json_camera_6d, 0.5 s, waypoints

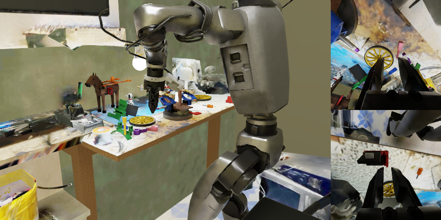R 277 -91 1123, -3 97 26, -52 21 -83, 14. L -38 -5 834, -7 94 33, -3 33 -94, 26. Camera 302, 0 -96 -29
{"right": {"position": [0.277, -0.091, 1.123], "rotation": [0.855, 0.160, -0.493, -0.517, 0.207, -0.830], "gripper": 0.014}, "left": {"position": [-0.038, -0.005, 0.834], "rotation": [0.997, 0.074, -0.004, -0.028, 0.329, -0.944], "gripper": 0.026}}

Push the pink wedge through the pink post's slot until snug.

{"right": {"position": [0.277, -0.091, 1.123], "rotation": [0.856, 0.159, -0.492, -0.517, 0.207, -0.831], "gripper": 0.015}, "left": {"position": [-0.032, 0.007, 0.824], "rotation": [0.992, 0.121, -0.033, -0.068, 0.301, -0.951], "gripper": 0.026}}
